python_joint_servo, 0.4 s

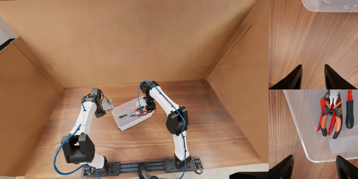R joints 25 122 117 -88 0 -77, 358 -84 149, -6 -2 -100, 98 20 -6, 60. L joints 1 94 82 -67 -6 69, 335 276 168, 19 9 -98, -90 -38 -21, 33. Camera -48 27 900, 63 -1 -78, -5 -100 -3
right.servo_j([0.440, 2.126, 2.034, -1.536, 0.002, -1.338])
right.gripper.move(0.060)
left.servo_j([0.021, 1.637, 1.432, -1.169, -0.104, 1.205])
left.gripper.move(0.033)

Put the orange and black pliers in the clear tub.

right.servo_j([0.371, 2.006, 1.927, -1.504, 0.007, -1.398])
right.gripper.move(0.062)
left.gripper.move(0.034)
